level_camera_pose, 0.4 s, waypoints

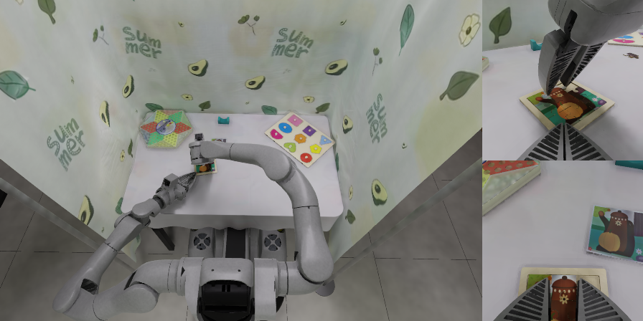R -191 1149 765, -8 86 50, 99 0 16, 30. L -234 1158 675, 47 42 78, 85 0 -52, 0. Camera 1177, -1 84 55, 100 1 0
R452787441492586550599500516030 L441789419547542578585500448000

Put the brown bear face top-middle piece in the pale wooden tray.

R452787441492587549599499516028
